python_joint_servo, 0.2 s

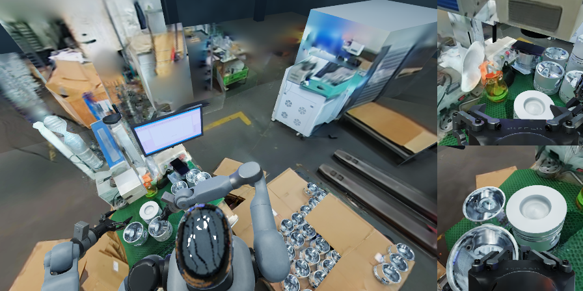R joints 32 88 -77 98 111 -30 16, 303 306 125, -3 63 -78, 96 -19 -19, 14. L joints 131 -50 -111 -122 -51 35 52, 297 453 253, 74 -31 -60, -39 -92 0, 103. Camera -84 -33 1177, 66 -3 -75, -7 -100 -2
right.servo_j([0.550, 1.544, -1.345, 1.708, 1.942, -0.526, 0.277])
right.gripper.move(0.014)
left.servo_j([2.294, -0.881, -1.937, -2.124, -0.899, 0.610, 0.909])
left.gripper.move(0.103)

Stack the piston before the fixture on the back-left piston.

right.servo_j([0.583, 1.535, -1.306, 1.720, 1.989, -0.543, 0.287])
right.gripper.move(0.000)
